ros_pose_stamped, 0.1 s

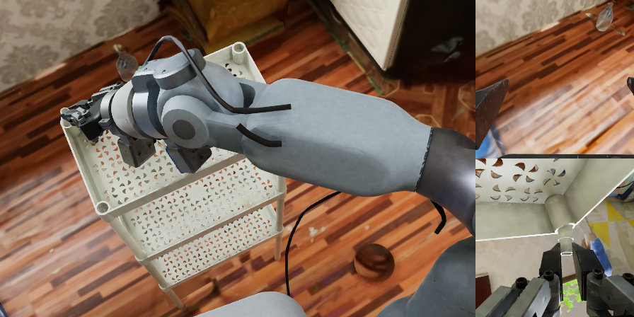R 476 133 843, 51 60 -62, -58 77 28, 12. L 658 450 382, 74 -32 -59, -37 -93 3, 101. Camera -2 -5 1658, 37 -8 -92, -32 -95 -5
right_pose: {position: {x: 0.4762, y: 0.1328, z: 0.8430}, orientation: {x: -0.228, y: 0.869, z: 0.253, w: 0.358}}
right_gripper: {position: 0.0116}
left_pose: {position: {x: 0.6577, y: 0.4502, z: 0.3824}, orientation: {x: 0.876, y: -0.163, z: 0.443, w: 0.098}}
left_gripper: {position: 0.1014}

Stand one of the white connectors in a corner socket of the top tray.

right_pose: {position: {x: 0.4717, y: 0.1349, z: 0.8382}, orientation: {x: -0.298, y: 0.849, z: 0.226, w: 0.373}}
right_gripper: {position: 0.0000}
